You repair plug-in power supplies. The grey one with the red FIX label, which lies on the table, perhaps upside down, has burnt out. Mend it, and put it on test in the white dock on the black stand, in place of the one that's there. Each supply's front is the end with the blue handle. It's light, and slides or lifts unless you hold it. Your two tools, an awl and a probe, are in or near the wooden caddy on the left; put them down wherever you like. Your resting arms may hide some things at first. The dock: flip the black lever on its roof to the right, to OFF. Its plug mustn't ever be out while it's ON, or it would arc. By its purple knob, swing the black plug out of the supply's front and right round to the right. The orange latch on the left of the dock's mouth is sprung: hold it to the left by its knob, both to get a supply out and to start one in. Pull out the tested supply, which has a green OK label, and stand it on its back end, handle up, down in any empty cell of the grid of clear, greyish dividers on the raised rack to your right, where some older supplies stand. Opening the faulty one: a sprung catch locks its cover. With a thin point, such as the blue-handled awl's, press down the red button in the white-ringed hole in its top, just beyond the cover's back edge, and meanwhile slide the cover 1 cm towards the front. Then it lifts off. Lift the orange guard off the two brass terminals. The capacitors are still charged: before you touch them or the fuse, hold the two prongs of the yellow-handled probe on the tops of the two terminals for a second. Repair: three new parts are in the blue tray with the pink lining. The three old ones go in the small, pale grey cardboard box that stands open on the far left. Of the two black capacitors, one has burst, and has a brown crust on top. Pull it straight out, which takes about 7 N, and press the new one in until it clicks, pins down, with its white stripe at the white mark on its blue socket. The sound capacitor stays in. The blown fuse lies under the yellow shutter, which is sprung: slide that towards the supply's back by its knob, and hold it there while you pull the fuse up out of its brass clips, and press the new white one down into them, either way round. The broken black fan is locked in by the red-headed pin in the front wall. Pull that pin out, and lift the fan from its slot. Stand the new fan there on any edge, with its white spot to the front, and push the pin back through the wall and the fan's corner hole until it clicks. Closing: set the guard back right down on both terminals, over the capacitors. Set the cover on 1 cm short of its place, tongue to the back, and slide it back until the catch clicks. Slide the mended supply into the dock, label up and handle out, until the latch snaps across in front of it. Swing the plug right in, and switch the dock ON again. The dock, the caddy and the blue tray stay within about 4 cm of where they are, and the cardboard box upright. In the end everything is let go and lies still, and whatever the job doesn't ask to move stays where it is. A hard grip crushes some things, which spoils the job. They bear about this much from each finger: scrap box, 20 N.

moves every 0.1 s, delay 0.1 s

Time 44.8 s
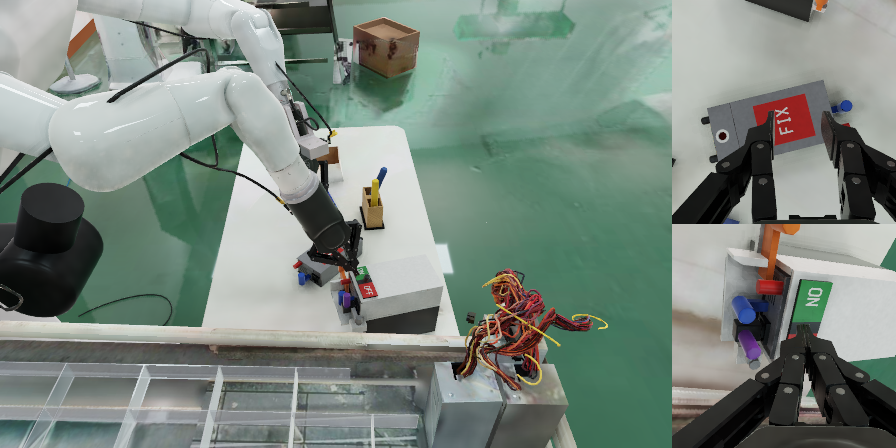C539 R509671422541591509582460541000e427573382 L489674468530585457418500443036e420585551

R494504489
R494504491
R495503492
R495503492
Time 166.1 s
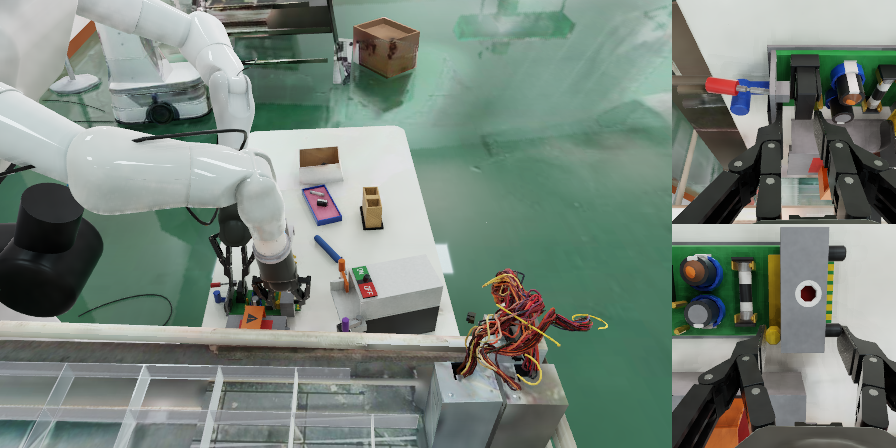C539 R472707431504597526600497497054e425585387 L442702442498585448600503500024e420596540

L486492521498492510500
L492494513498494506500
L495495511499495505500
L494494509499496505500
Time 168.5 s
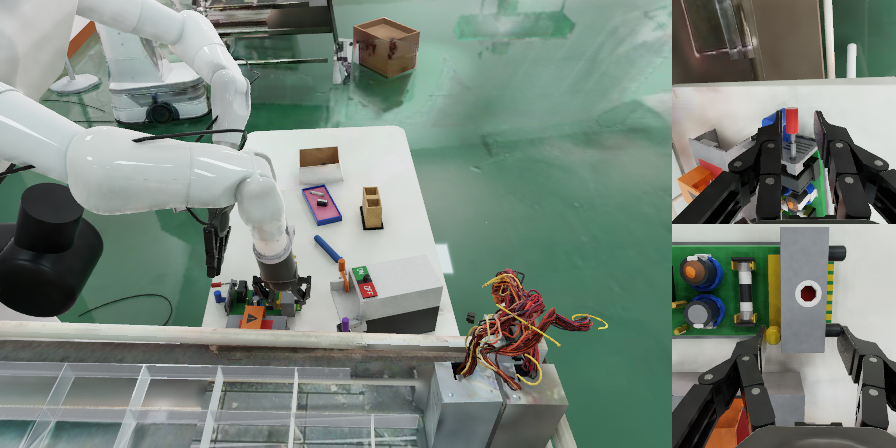C539 R472707431504597526600497497054e425585387 L427703450490580441514560579024e411599552

L504499499
L502499499
hold
hold
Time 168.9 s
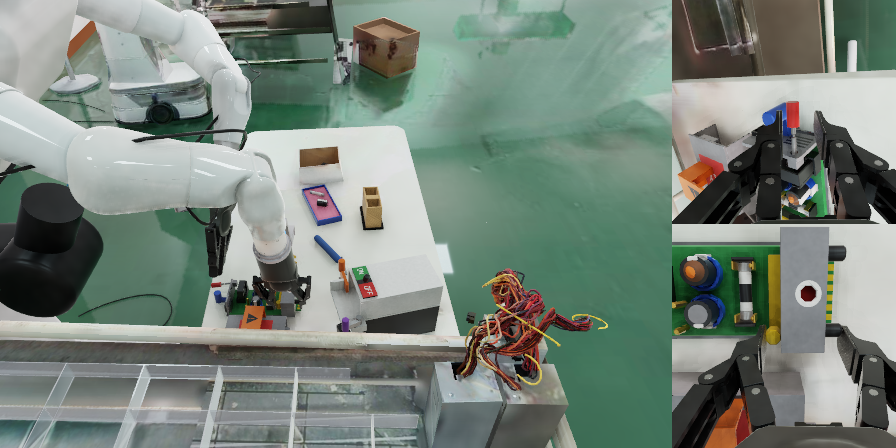C539 R472707431504597526600497497054e425585387 L428703450490580441514560579024e411599551

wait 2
L500504496
L500507493500499501500
L498508494501499502500
L497507495
L497507496501499501500
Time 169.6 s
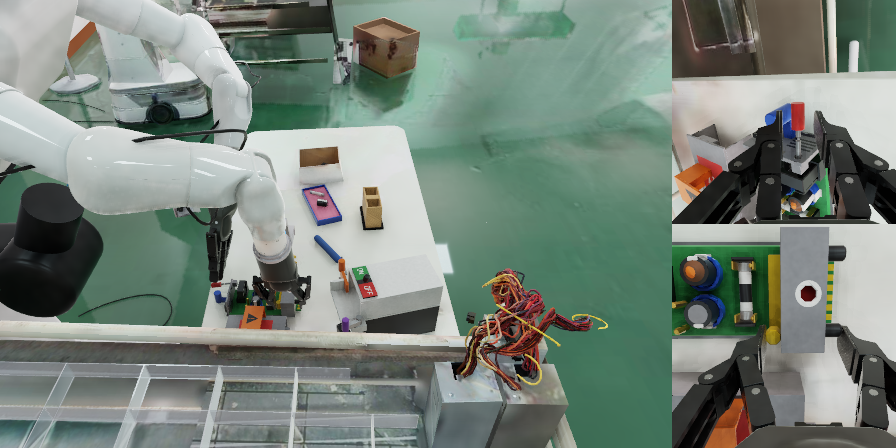C539 R472707431504597526600497497054e425585387 L429705447490580441513560579024e412600549

L498507496
L497507497501499502500
L498506497
L497504499501500501477
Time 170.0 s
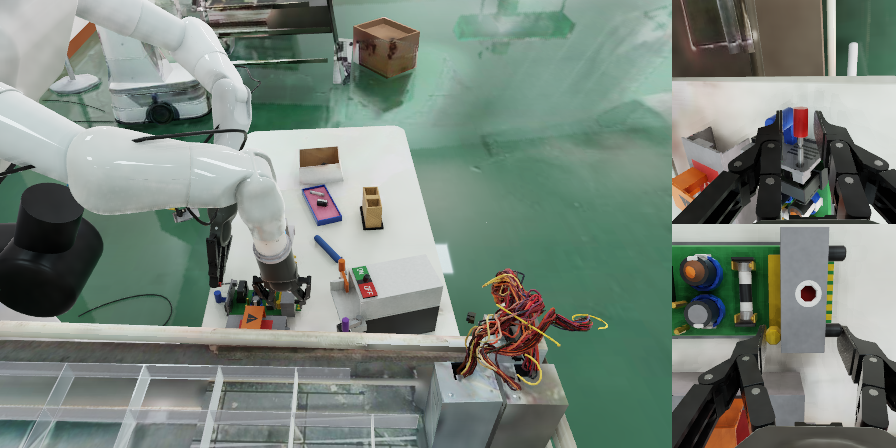C539 R472707431504597526600497497054e425585387 L429707445490581442510559580024e412601547

L497502500501500501477
L498501501500501500488
L498500500500501500491
L498500500500500501491
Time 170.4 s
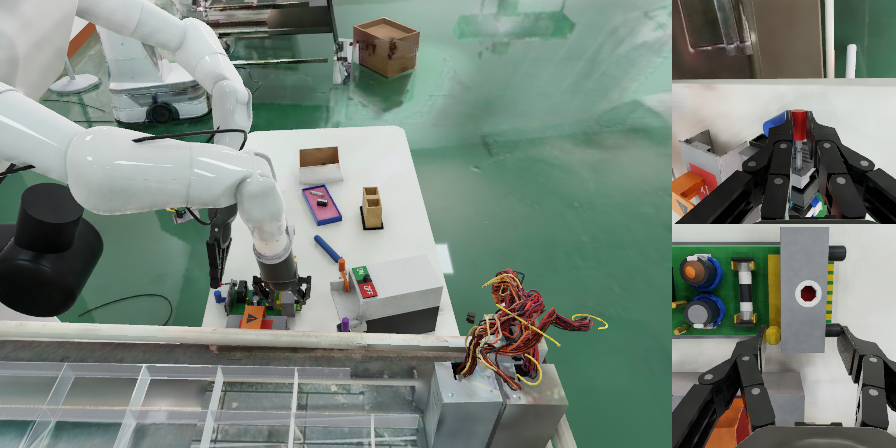C539 R473707431504597526600497497054e425585387 L428708445490581442511558580010e413601546

L498500500500500500491
hold
hold
hold
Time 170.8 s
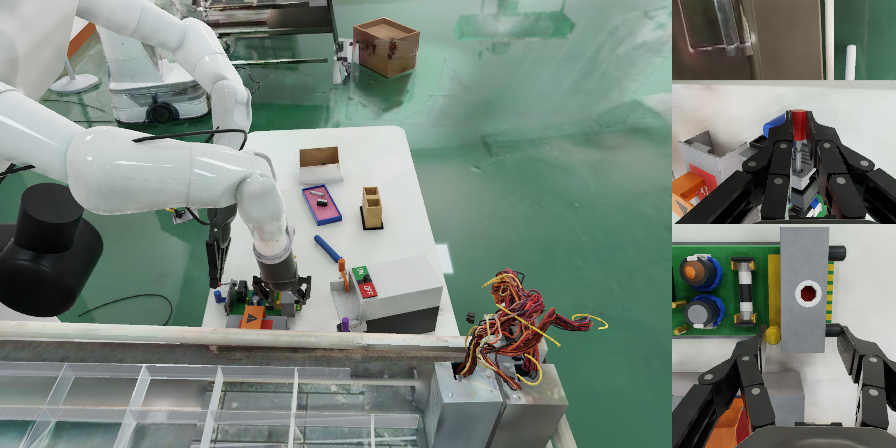C539 R473707431504597526600497497054e425585387 L428708445490581442510558580010e413601545

hold
L500499500502500505491
L500497500504501509491
L502496500505501510491
L503496500505501510491
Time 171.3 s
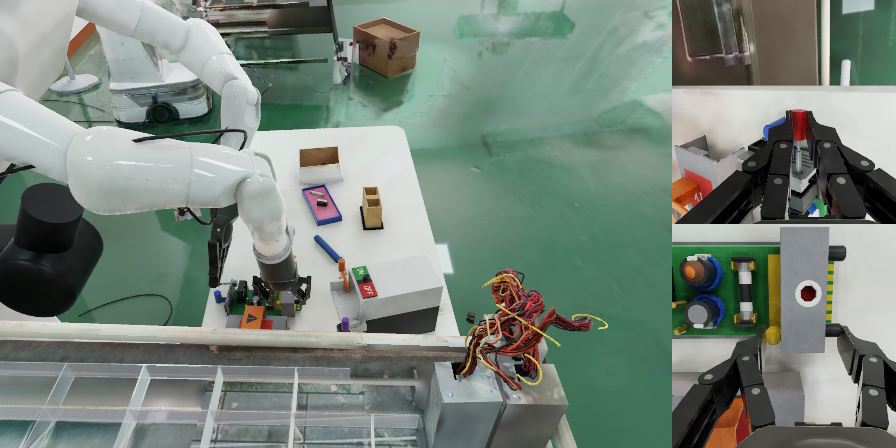C539 R473707431504597526600497497054e425585387 L427707446482582445506556582010e417600540

L505497500503500507491
L507498499502499504491
L508500500
L509500500
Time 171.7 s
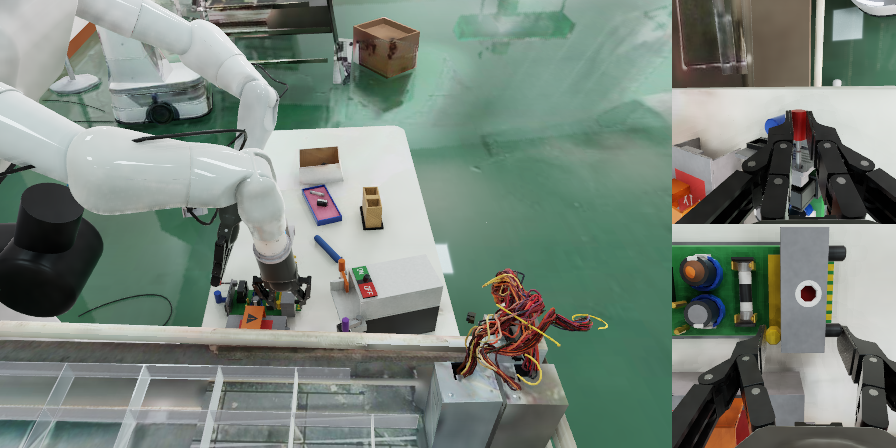C539 R473707431504597526600497497054e425585387 L429706446474582449501553585010e423598531

L507500500
L504500500
L502501500
hold
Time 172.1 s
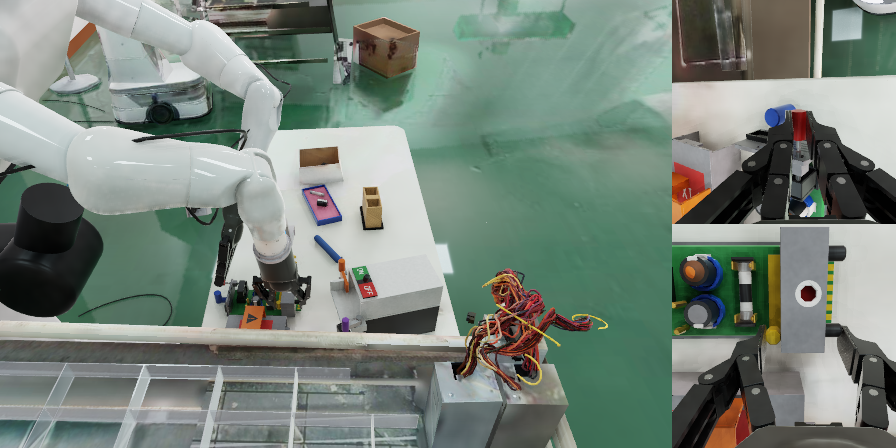C539 R473707431504597526600497497054e425585387 L431706446474582449501553585010e424598529

hold
L506500500499500499491
L511500500498500499491
L512500500498500500491
L511500500498500501491
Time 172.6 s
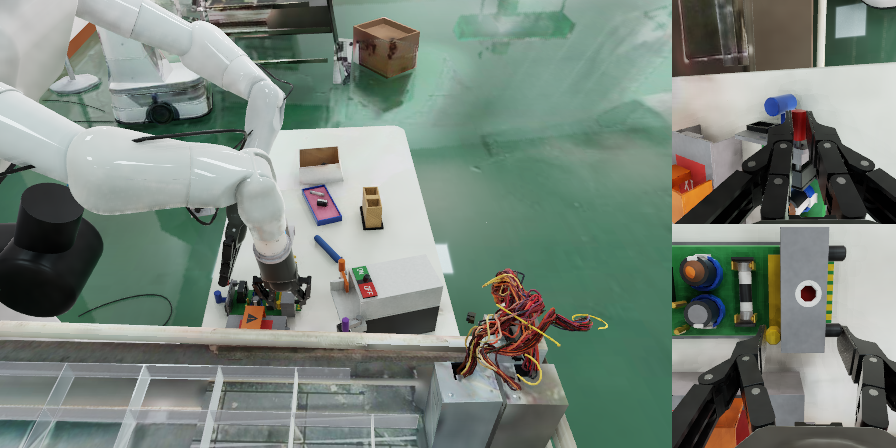C539 R473707431504597526600497497054e425585387 L434706445475581447502555583010e424598528

L507500500
L505500500
L503500500498499499491
L501500500496499499491
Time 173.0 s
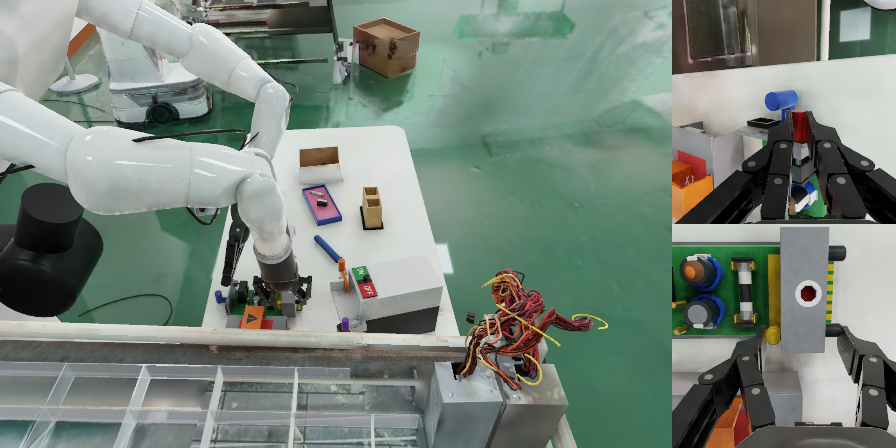C539 R473707431504597526600496497054e425585387 L434706445473580446502557582010e425598524

L501500500497499500515
L502500500499499500515
L501500500500499500512
hold
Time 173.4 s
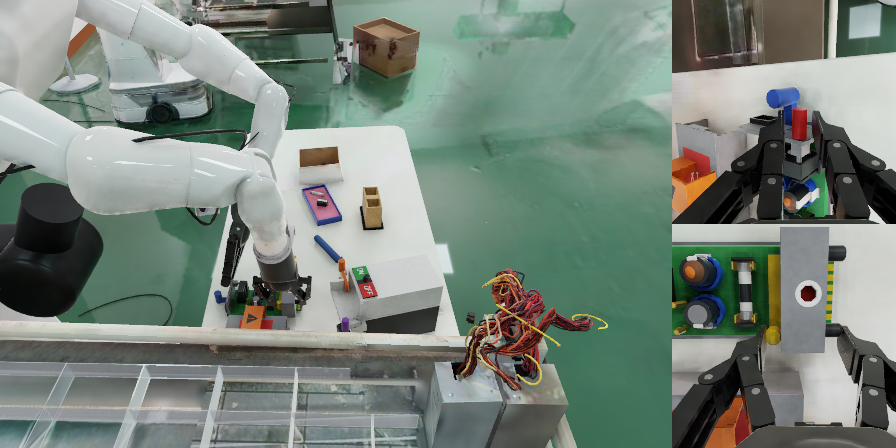C539 R473707431504597525600496497054e425585387 L435705445474578443502559580022e424599526

L501501502
hold
hold
L501490507504500500500
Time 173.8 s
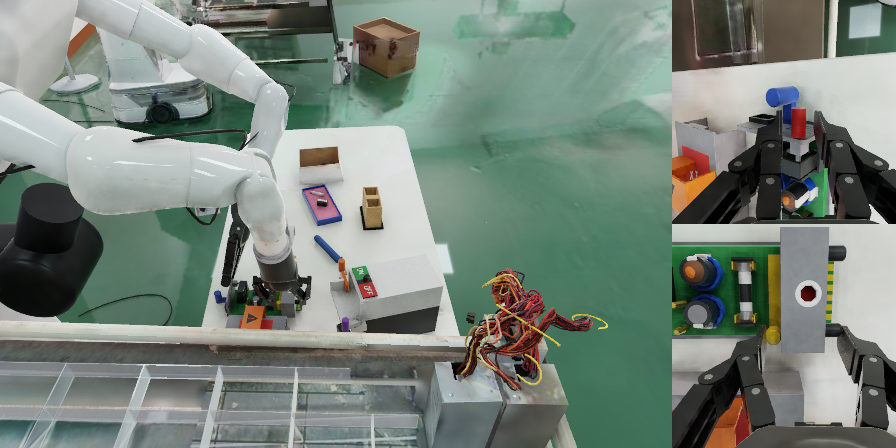C539 R473707431504597525600497497054e425585387 L435706445474578443501559581024e424598527

L503480514508500500500
L504485511505502498500
L500497506
L498502503
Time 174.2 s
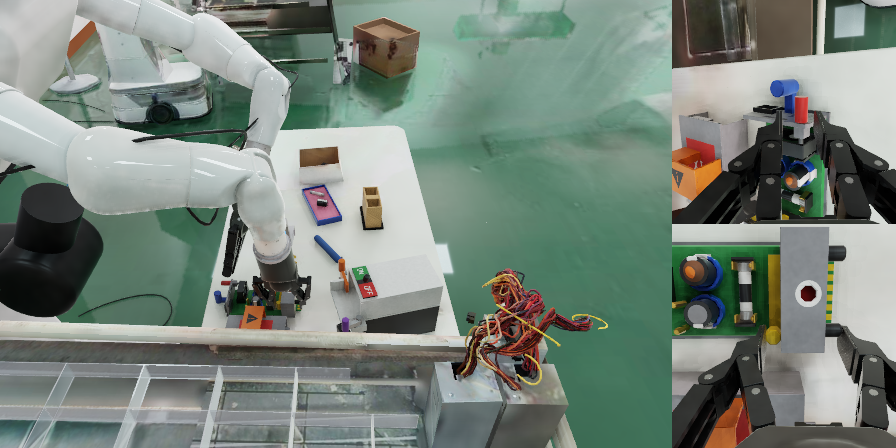C539 R473707431504597525600497497054e425585387 L436700448475582448502554584024e426594530

L499501502
L499501501
L499501501
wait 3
L510499498499502497496
L521497496498504493500
L531494492497504490500
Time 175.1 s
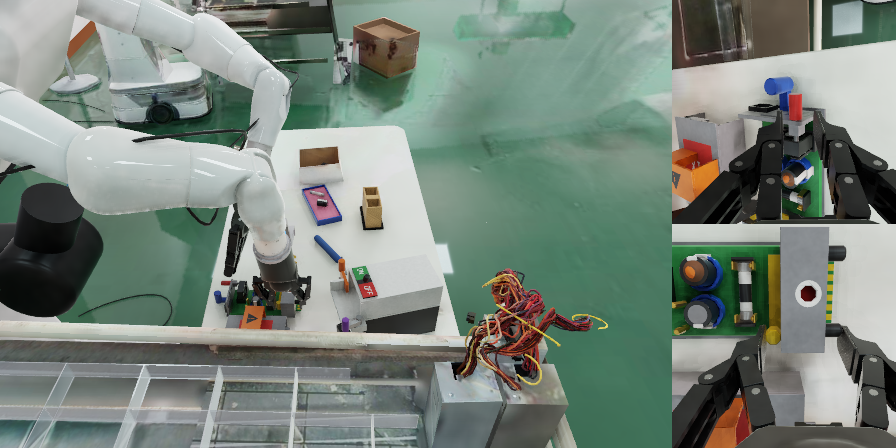C539 R473707431504597526600497497054e425585387 L438700449476582449506554584022e426594529

L535494490496505488500
L524496493497503492500
L520496494498503494500
L523496494498504493500
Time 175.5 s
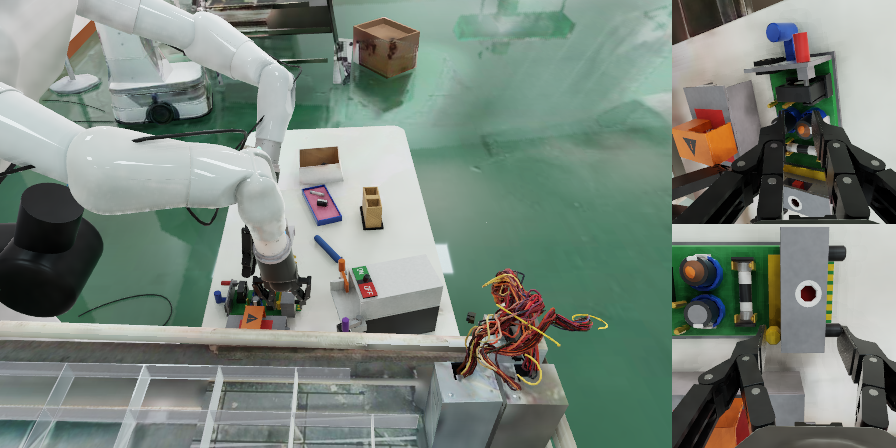C539 R473707431504597526600497497054e425585387 L449699446483583447519556581021e427592527

L516495494498502495500
L506498497495519486500
L502499500492539474500
L500500500492543472500
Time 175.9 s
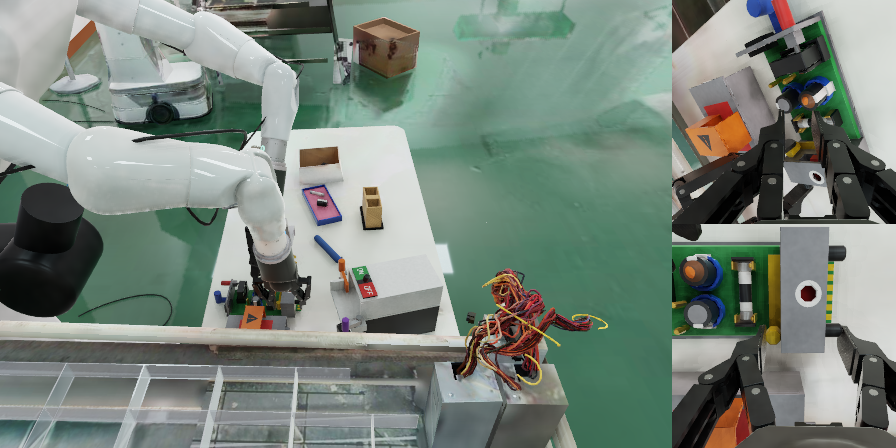C539 R473707431504597526600497497054e425585387 L454698445486583445549554569021e428592525

L499500499492543472500
L500500499492543471500
L500499499492543471500
L507502494496523480500
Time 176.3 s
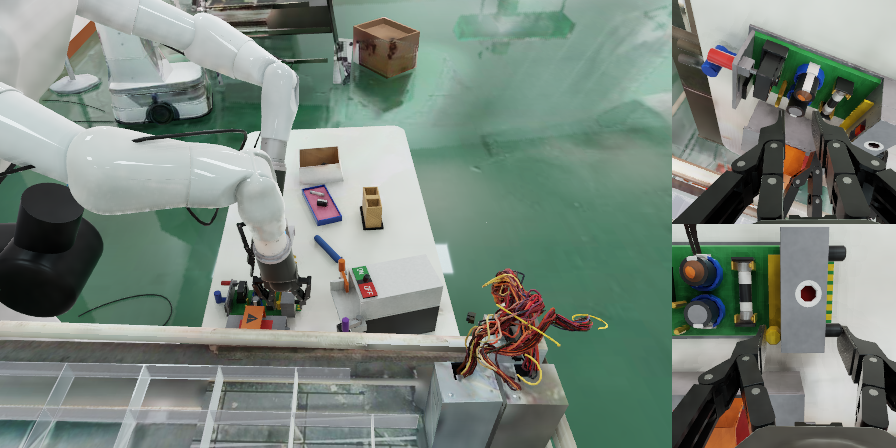C539 R473707431504597526600497497054e425585387 L454698445486582445596524511021e428593525

L512505489499504490500
L510505490500501493500e499500504
L506503495501500496500e501497503
L506501495500500497500
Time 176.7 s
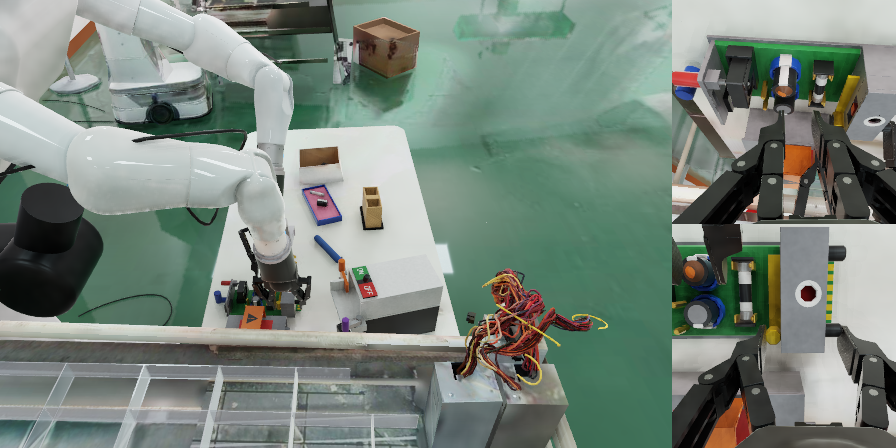C539 R473707431504597526600497497054e425585387 L458700441492583445600508499021e427594527

L507502495500500496500
L506503494500500496500
L504503495500500496500
L505502496500500497500
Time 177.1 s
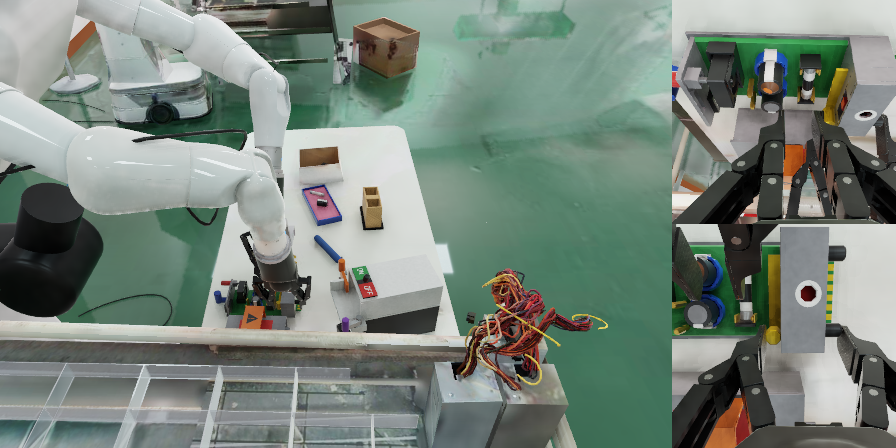C539 R473707431504597526600497497054e425585387 L460700439497584446600503499021e426594527

L505502496500500497500
L505502496500500497500
L501501497
hold
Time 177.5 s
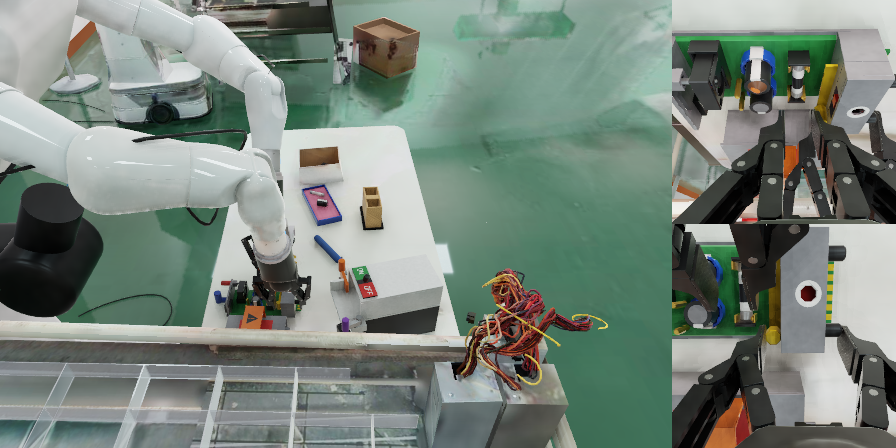C539 R473707431504597526600497497054e425585387 L462701438500584446600499499021e426594528

hold
hold
L500507499
L500513499
L499513498
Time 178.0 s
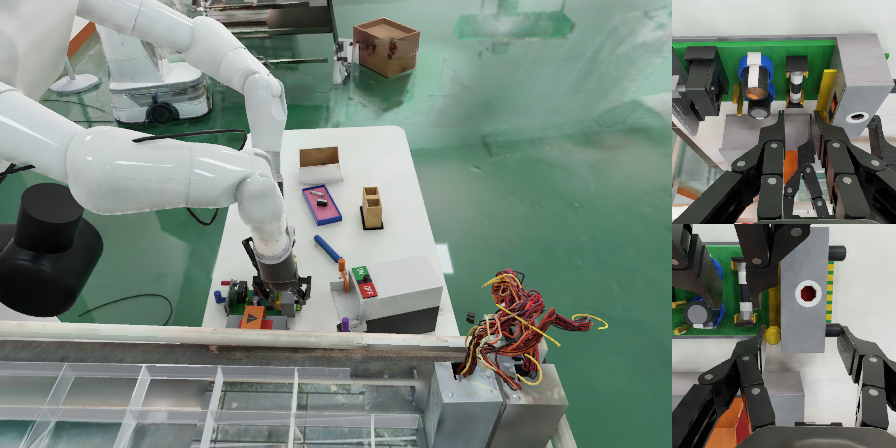C539 R473707431504597526600497497054e425585387 L462703438500584446600499498021e426595527

L500508497
L500506497
L500506498
L500506498
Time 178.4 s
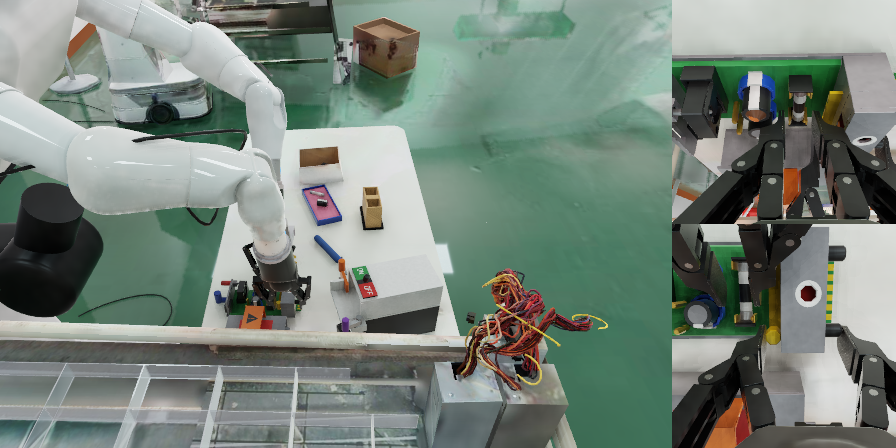C539 R473707431504597526600497497054e425585387 L462707438500584446600499498021e425598525

L501506498
L501506498
L500504498
L500501498500499500480
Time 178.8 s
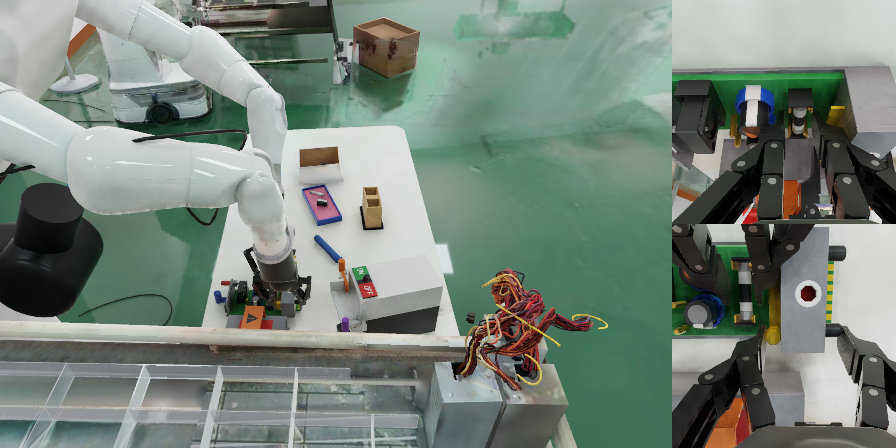C539 R473707431504597526600497497054e425585387 L462710438500584446600499499020e424599523

L499499498500500501480
L500499499500500500491
L500500500500500500493
L500500500500500500493
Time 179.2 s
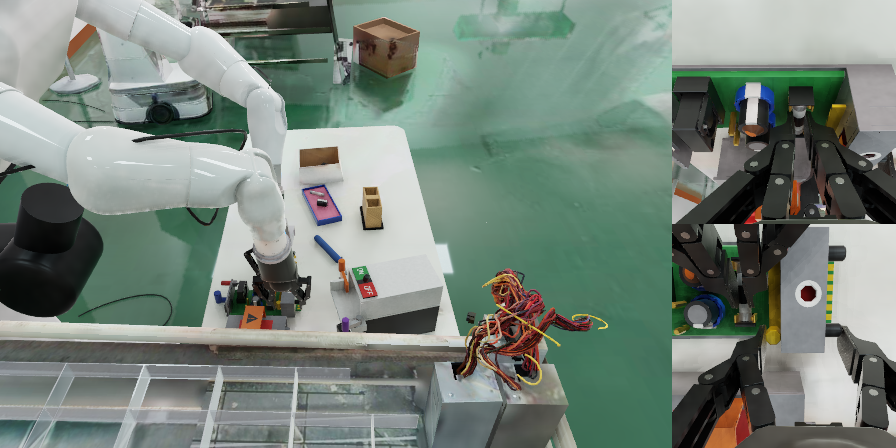C539 R473707431504597526600497497054e425585387 L462710437500584446600499499008e424599523

L500500500500499501493
hold
hold
hold
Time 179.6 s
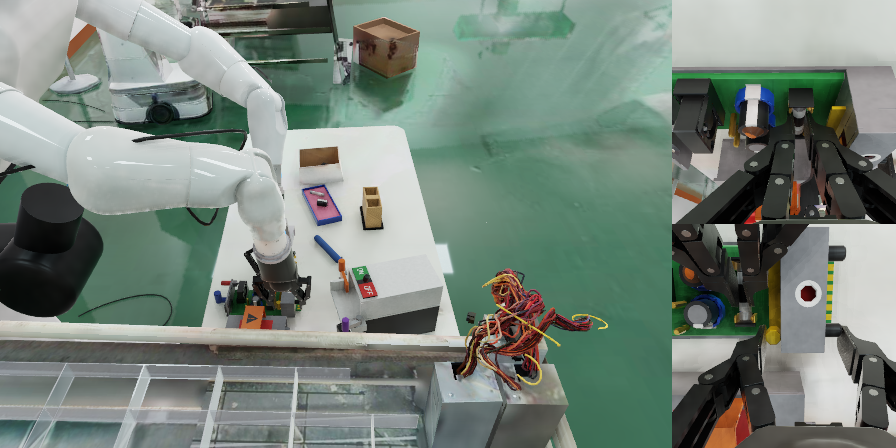C539 R473707431504597526600497497054e425585387 L462710437500584446600499499008e424599523

hold
L500490500
L500480500
L503472514
L506469528
L509476536501498500493
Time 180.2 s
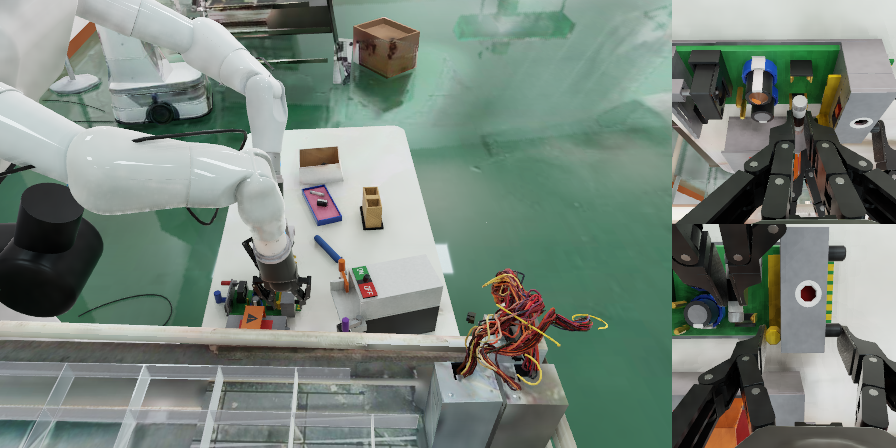C539 R472707431504597526600497497054e425585387 L462702440499584446600500499008e425595528

L508483534501496500493
L507487534502495500493
L505491524501497500493
L506496525501495500493
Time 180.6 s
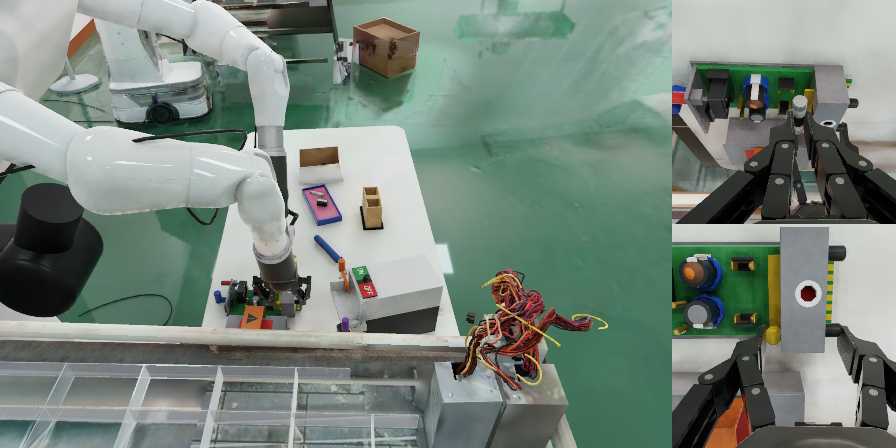C539 R472707431504597526600497497054e425585387 L465695454502585448600500504008e424589540

L505498531502492501493
L507499538503491501493
L505499526502494501493
L506499526502494500493
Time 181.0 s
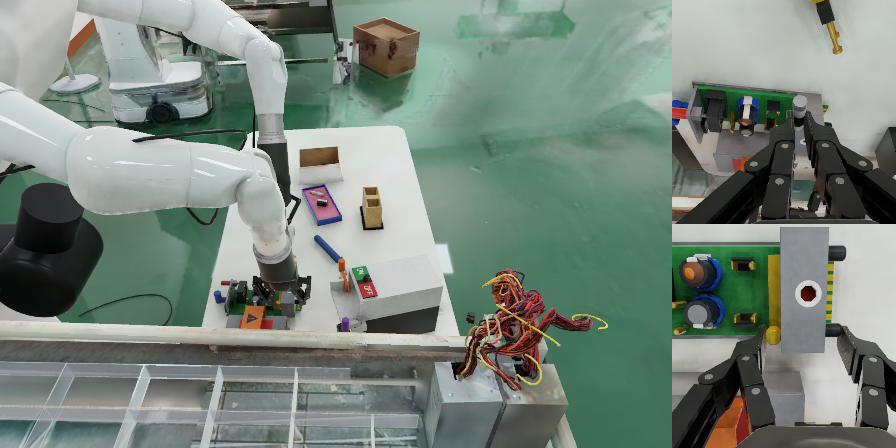C539 R472707431504597526600497497054e425585387 L466694466506587450599501514008e421587548

L506499531502493501493
L507500539502491501493
L505499526501493500493
L505498525501494500493
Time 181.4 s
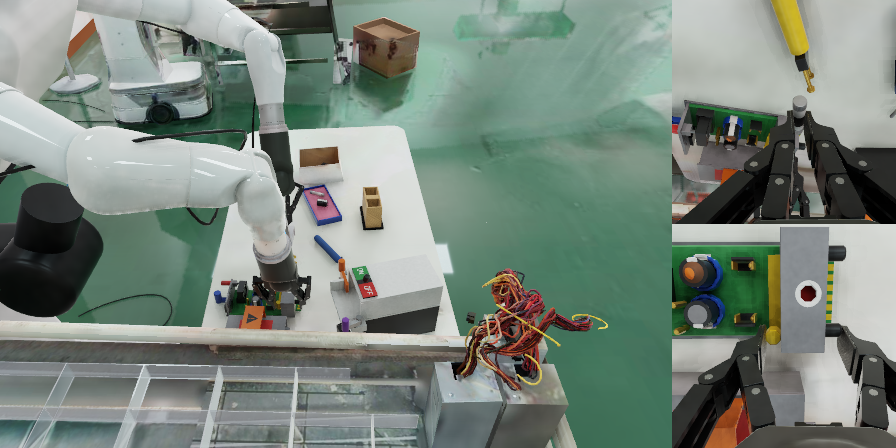C539 R472707431504597526600497497054e425585387 L468694478510588453597502524008e418585554

L506498531502493500493
L507498538502491501493
L505499526501494500493
L505499525501493500493
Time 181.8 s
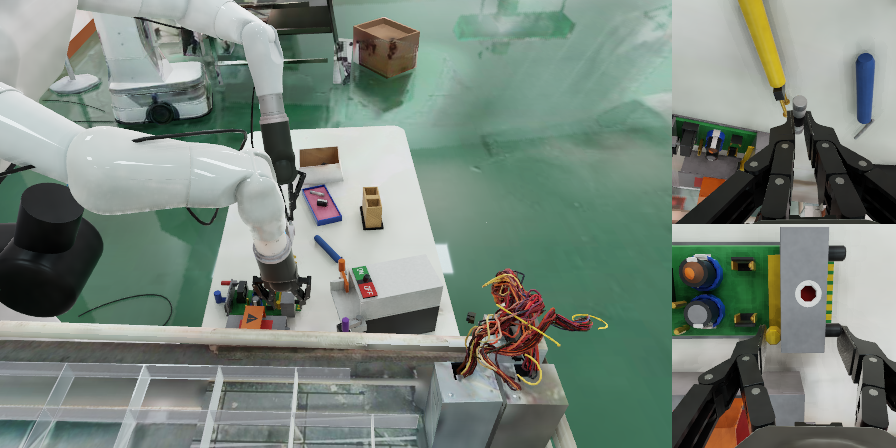C539 R472707431504597526600497497054e425585387 L470693490513589457594502534008e414583560

L505498530501492501493
L507498538502491500493
L505499526501493500493
L505499525501493500493
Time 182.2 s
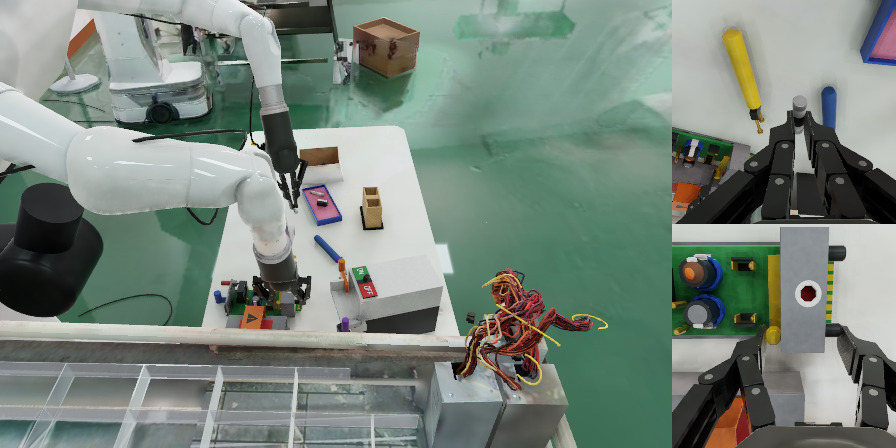C539 R472707431504597526600497497054e425585387 L472693502517590460590502544008e410581565

L506498531501492500493
L507498538501491500493
L505499526501493500493
L505499525501493500493
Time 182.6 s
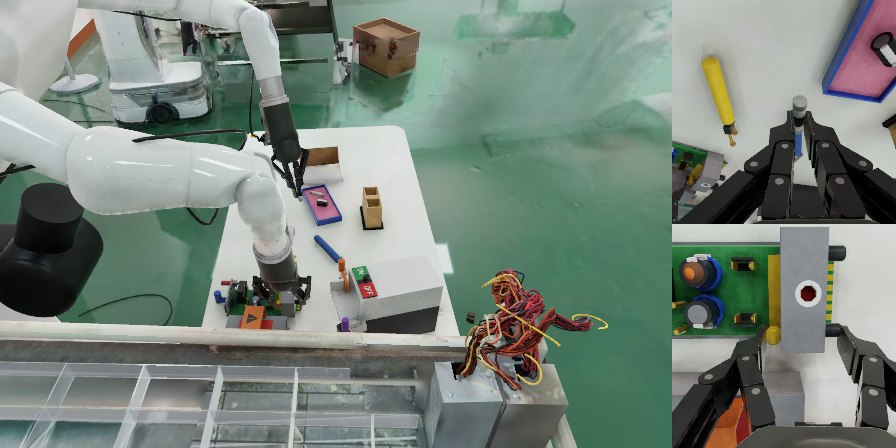C539 R472707431504597526600497497054e425585387 L474692515521591463585502553008e406579569

L506498530501492500493
L506498538501491500493
L504498525500494499493
L504499526500493500493
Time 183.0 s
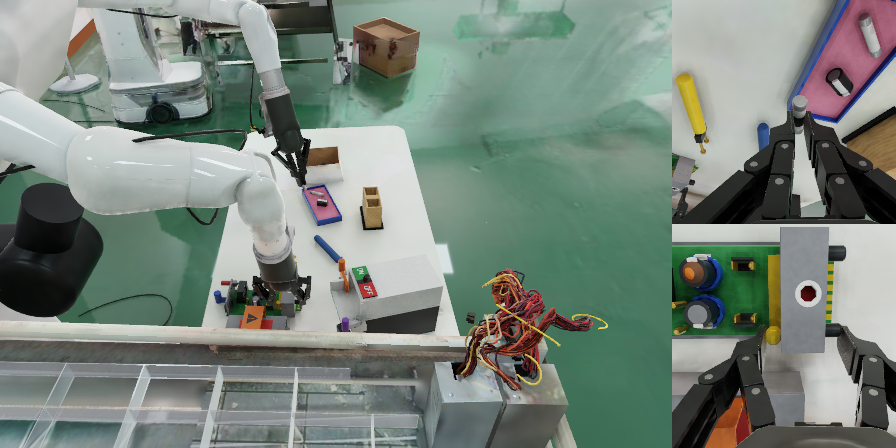C539 R472707431504597526600497497054e425585387 L476692527525591467579501562008e402578572

L506499531500491500493
L507498537501490499493
L504499525501494499493
L505499526501493500493
